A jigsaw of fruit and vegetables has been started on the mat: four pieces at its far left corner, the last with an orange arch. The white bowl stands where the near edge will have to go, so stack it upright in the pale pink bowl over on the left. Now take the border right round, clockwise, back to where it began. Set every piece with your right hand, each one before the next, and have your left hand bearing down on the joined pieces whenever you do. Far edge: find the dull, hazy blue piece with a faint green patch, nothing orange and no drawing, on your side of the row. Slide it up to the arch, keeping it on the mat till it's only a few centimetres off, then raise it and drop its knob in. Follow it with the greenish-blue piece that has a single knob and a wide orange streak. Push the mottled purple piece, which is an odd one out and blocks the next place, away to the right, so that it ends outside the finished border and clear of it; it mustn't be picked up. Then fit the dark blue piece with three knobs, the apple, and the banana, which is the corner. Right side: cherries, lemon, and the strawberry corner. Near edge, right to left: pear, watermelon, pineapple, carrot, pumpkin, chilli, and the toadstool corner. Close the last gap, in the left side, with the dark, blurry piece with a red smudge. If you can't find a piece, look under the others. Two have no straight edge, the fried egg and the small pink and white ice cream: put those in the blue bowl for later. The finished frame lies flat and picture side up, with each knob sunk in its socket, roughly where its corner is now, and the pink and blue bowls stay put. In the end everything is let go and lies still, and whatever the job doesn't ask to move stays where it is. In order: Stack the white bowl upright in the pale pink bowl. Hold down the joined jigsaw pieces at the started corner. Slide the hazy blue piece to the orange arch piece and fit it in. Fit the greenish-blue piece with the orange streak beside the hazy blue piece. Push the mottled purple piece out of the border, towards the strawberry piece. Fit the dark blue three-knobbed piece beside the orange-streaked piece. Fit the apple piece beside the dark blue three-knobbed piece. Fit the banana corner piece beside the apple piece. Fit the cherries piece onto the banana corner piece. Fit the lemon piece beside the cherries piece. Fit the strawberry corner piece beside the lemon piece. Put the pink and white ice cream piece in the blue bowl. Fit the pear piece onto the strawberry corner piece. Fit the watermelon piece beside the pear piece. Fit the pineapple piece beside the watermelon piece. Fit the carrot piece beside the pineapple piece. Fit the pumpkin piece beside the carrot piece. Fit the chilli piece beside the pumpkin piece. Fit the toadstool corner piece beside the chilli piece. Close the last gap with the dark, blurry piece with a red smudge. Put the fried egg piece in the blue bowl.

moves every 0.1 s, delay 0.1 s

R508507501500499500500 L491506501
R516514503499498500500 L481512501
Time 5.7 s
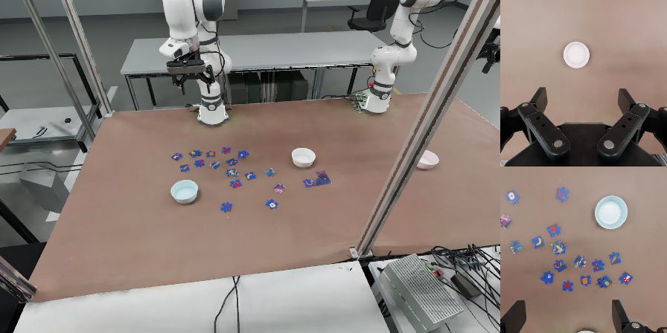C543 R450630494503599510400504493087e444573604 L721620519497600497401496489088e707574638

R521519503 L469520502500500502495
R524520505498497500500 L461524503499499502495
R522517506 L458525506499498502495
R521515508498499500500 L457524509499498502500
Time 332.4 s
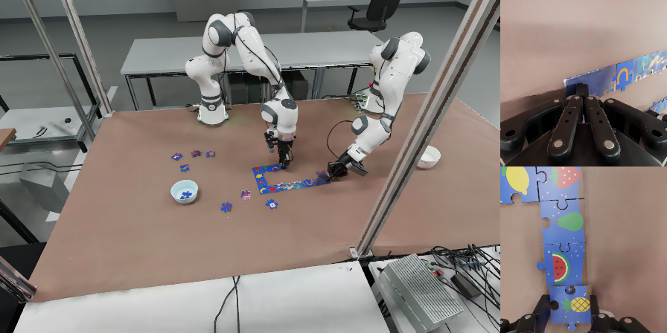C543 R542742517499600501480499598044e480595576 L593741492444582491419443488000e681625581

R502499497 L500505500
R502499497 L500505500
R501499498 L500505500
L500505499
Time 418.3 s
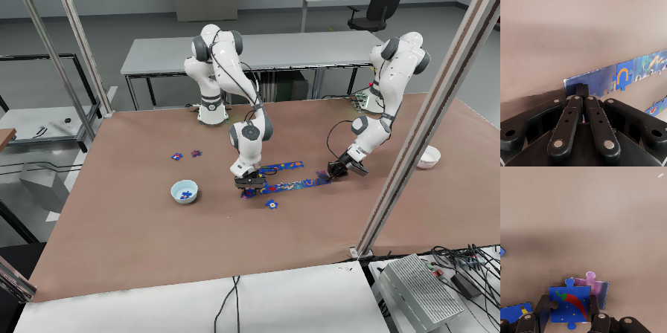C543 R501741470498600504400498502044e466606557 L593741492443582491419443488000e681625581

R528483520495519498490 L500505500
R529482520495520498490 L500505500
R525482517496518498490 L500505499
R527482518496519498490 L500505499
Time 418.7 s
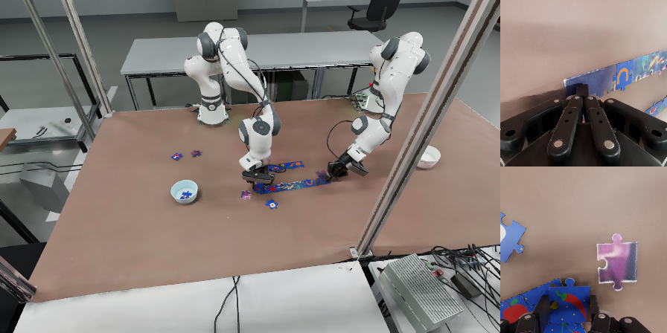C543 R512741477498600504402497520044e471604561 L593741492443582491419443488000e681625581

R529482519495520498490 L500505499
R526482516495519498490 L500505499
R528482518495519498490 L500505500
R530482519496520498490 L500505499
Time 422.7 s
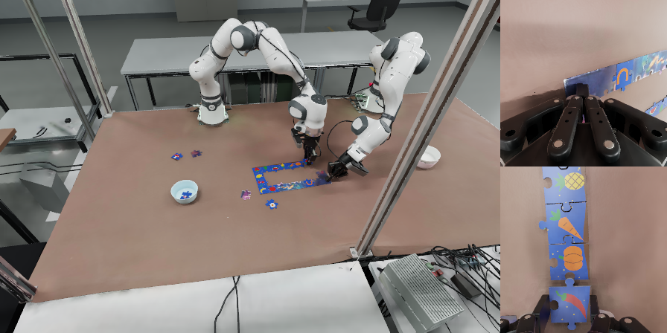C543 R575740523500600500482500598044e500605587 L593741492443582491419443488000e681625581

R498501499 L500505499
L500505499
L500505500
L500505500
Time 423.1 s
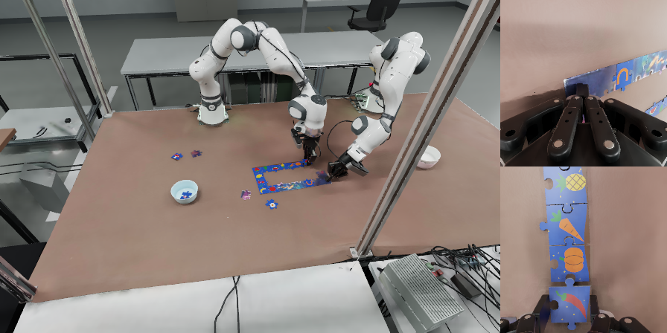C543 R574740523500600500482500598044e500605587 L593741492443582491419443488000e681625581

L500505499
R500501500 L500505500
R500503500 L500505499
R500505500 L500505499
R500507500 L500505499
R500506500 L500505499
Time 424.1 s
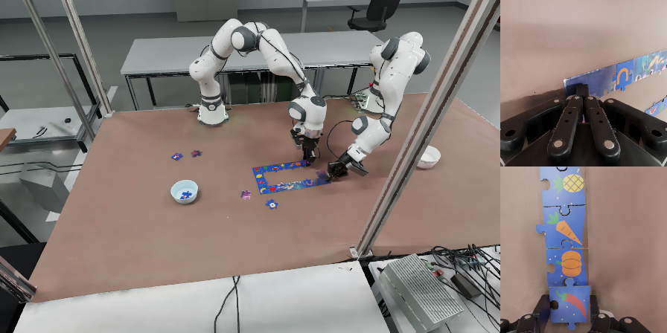C543 R574742523499600501481499598044e501606586 L593741492443582491419443488000e681625581

R503501498 L500505500
R502501499 L500505500
L500505499
L500505500
L500505500
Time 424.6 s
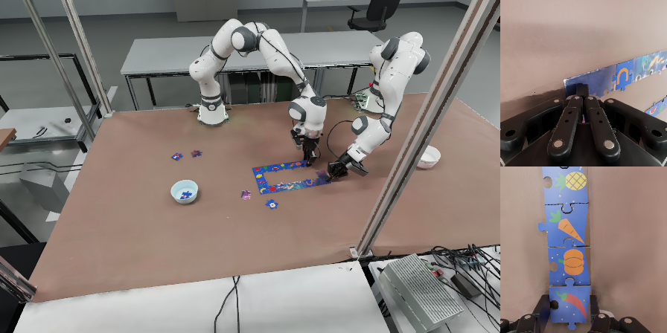C543 R574742523499600500481500598044e501606586 L593741492443582491419443488000e681625581

L500505499
L500505499
L500505499
L500505499
L500505499
L500505499
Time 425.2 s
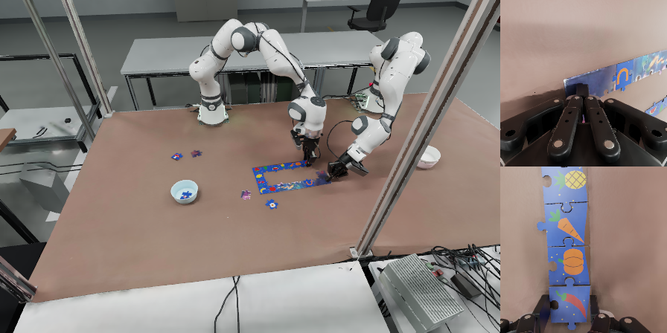C543 R574742523500600500481500598044e501606586 L593741492443582491419443488000e681625581

L500505500
L500505499
L500505499
L500505500
L500505499
L500505499
R500499500500500500514 L500505499
R500499500500500500509 L500505499
R500499500500500500509 L500505500
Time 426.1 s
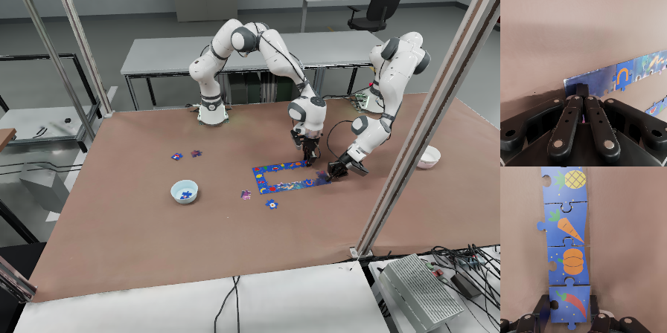C543 R574742523500600500481500598047e501606586 L593741492443582491419443488000e681625581

L500505499
L500505499
L500505499
L500505499
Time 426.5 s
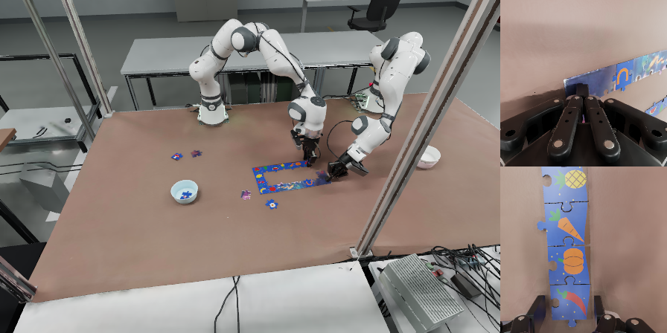C543 R574742523500600500481500598053e501606586 L593741492443582491419443488000e681625581

L500505500
L500505499
L500505499
R490491501500497500500 L500505499
R481482502500493500500 L500505499
R467481504500488500500 L500505500
R453482507500484500500 L500505500
R449485510500484500500 L500505499
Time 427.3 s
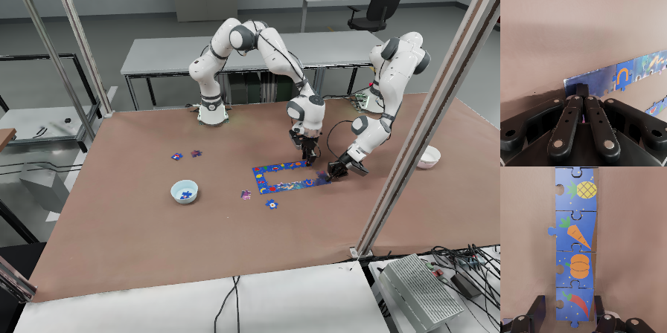C543 R571739522501600500474500596053e498603586 L593741492443582491419443488000e681625581

R445490512500483501500 L500505499
R443493514499482501500 L500505499
R447495513499482501500 L500505500
R446496513499482501500 L500505499
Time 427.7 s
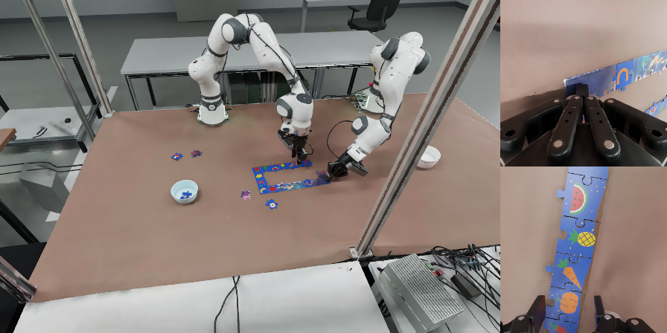C543 R560737522501600501460499591053e492597586 L593741492443582491419443488000e681625581

R445495513499481501500 L500505500
R449495512498482501500 L500505499
R448495512498481501500 L500505499
R447494513498481501500 L500505499
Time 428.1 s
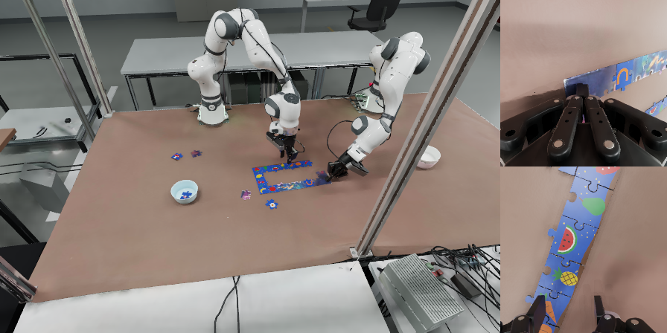C543 R546738523501600501444499583053e485592586 L593741492443582491419443488000e681625581

R450494513499482501500 L500505499
R448494512499482501505 L500505499
R447494512499481500505 L500505499
R450494512499482500505 L500505500
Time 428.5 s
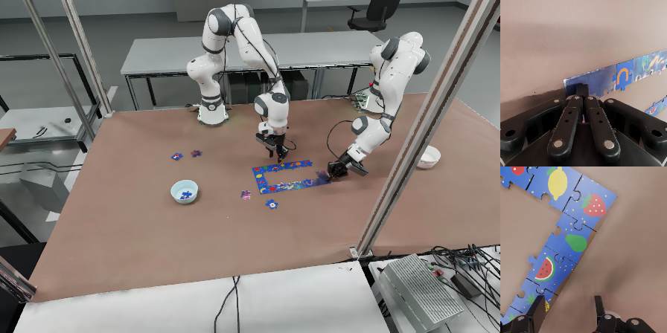C543 R531738524501600501428499569055e478587586 L593741492443582491419443488000e681625581

R449494512499482500500 L500505499
R448494513498481501500 L500505499
R452494513498482501500 L500505500
R450494513498482501500 L500505499
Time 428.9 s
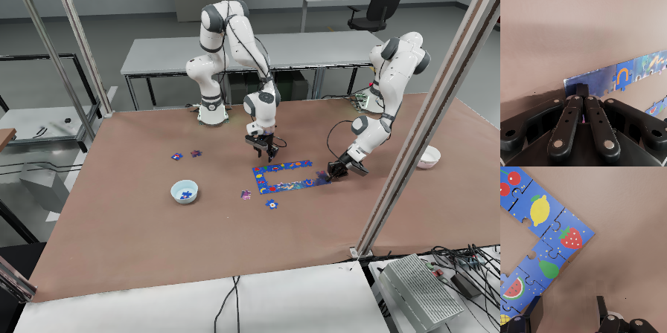C543 R517738525501600501416500555058e472584587 L593741492443582491419443488000e681625581

R449494514499481500500 L500505500
R452494513499482500500 L500505499
R451494513499482500500 L500505499
R451493513499481500500 L500505499
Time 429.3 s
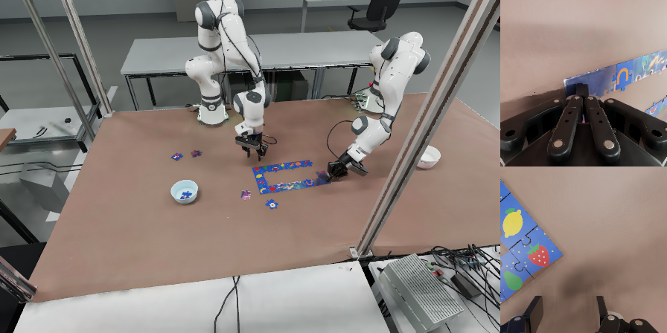C543 R504738526500600501408500538058e466582588 L593741492443582491419443488000e681625581

R455493513499483500500 L500505500
R453493513498482500500 L500505499
R452494513498482500500 L500505499
R455494514498483500500 L500505500
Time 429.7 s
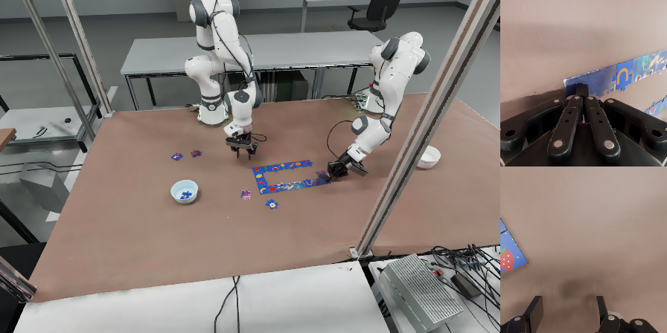C543 R491738527501600501402500520058e461579589 L593741492443582491419443488000e681625581

R453494514499482500505 L500505500
R452494513499481500505 L500505499
R456493512499483500500 L500505499
R454493512499483500500 L500505500
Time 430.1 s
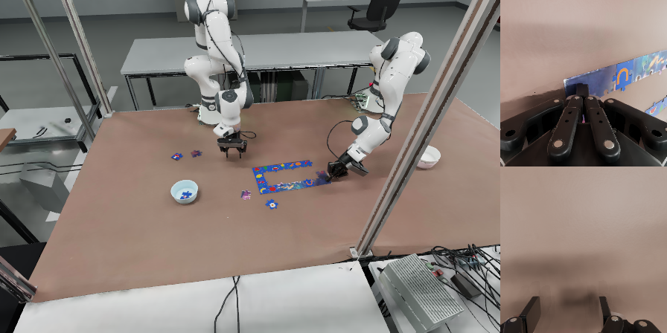C543 R477738528501600501400501501063e456578590 L593741492443582491419443488000e681625581

R453494512498482500500 L500505499
R455494512498483500500 L500505499
R453494513498483500500 L500505500
R453494513499482500500 L500505499
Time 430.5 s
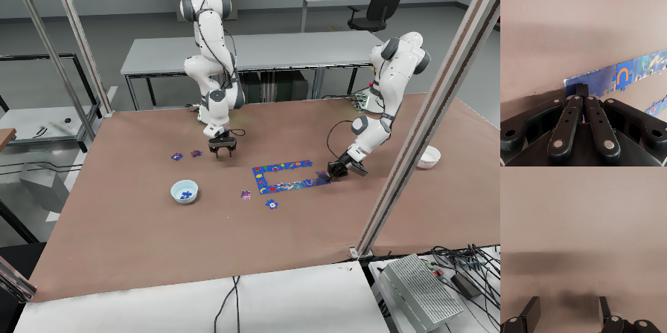C543 R464738529501600501401501483063e451577591 L593741492443582491419443488000e681625581

R456494513499484500500 L500505499
R455494512499483500500 L500505500
R454494512499482500500 L500505500
R458494512499484500500 L500505499
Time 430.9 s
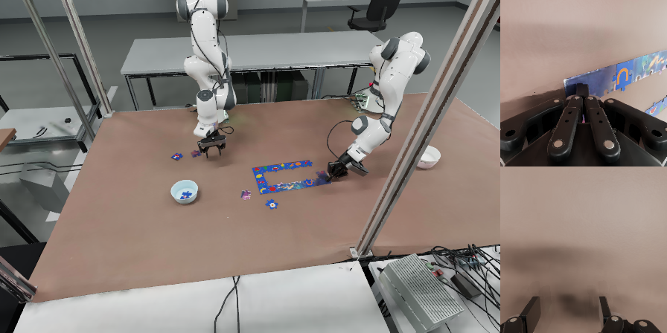C543 R450738530501600501406501465063e447576592 L593741492443582491419443488000e681625581

R457494512498483500500 L500505500
R456494513498482500500 L500505499
R459494513499483500500 L500505500
R457494513499483500500 L500505499
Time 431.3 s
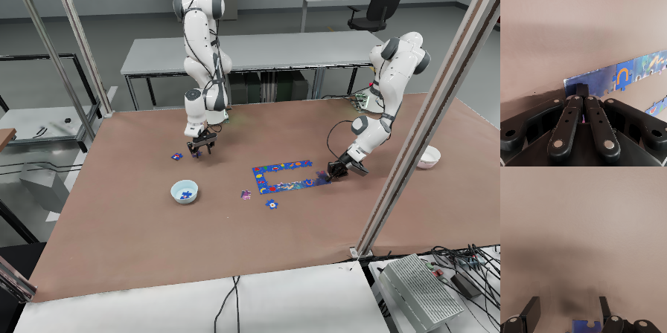C543 R439738531500600501413501451063e444576593 L593741492443582491419443488000e681625581

R456494512499482500500 L500505499
R460495512499483500500 L500505499
R459496511499483500505 L500505499
R460497509499484500505 L500505499
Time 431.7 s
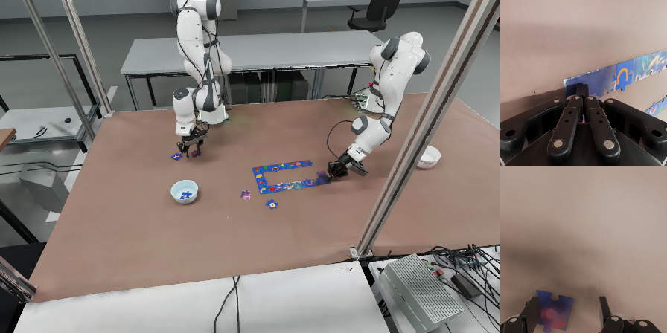C543 R423737533500600501425501434063e440576593 L593741492443582491419443488000e681625581

R462498508499485500505 L500505499
R474499505499490500500 L500505499
R478502503499492500500 L500505500
R482504502500493500500 L500505499
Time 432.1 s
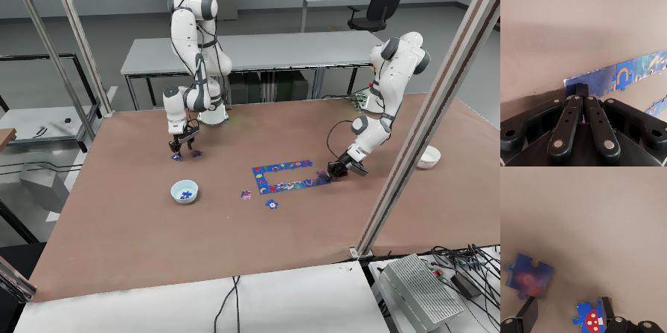C543 R413737535500600500435500424068e437576594 L593741492443582491419443488000e681625581

R482506501500493500500 L500505499
R482508501500494501500 L500505500
R483509502501495501500 L500505499
R488508501501497501500 L500505499
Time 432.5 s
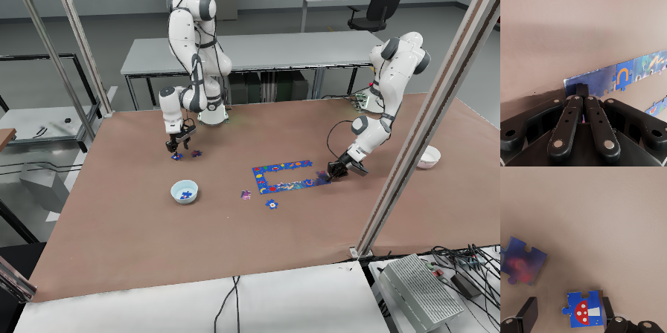C543 R408737536501600499442500419068e436576593 L593741492443582491419443488000e681625581

R490508501501497500500 L500505499
R490507501500497500500 L500505499
R489507501500497500500 L500505500
R489507501500497500500 L500505499
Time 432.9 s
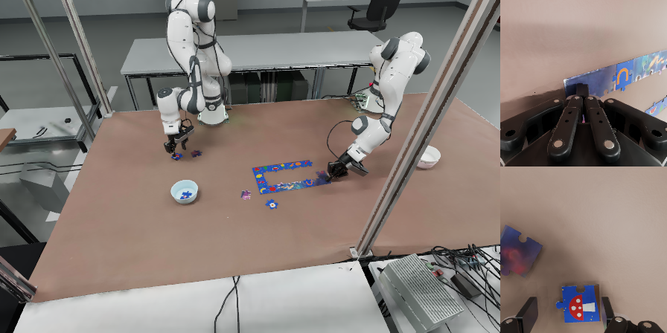C543 R406738536501600500445500417068e435577591 L593741492443582491419443488000e681625581

R491507500 L500505499
R494506500 L500505500
R497505500 L500505499
R499504500 L500505499
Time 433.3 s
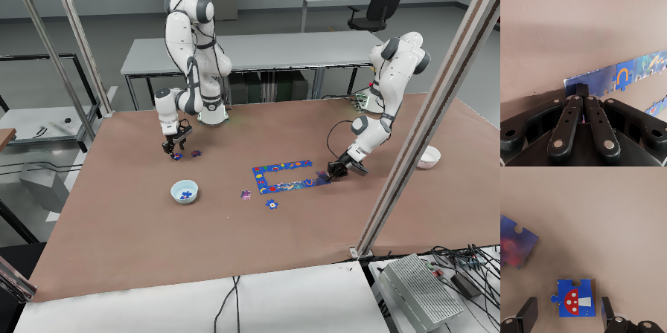C543 R403739536501600500447500415068e434578590 L593741492443582491419443488000e681625581

R499504500 L500505499
R499503500 L500505499
R499503500 L500505499
R499503500 L500505499
